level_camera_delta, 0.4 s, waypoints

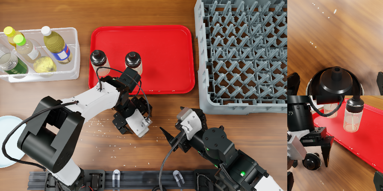R 80 740 161, -63 43 65, 72 0 70, 91. L -28 863 178, 40 87 -28, -74 13 -66, 90. Camera 889, -2 95 31, 100 2 0

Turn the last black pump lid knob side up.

R487528506488516493501 L445445532505458513501
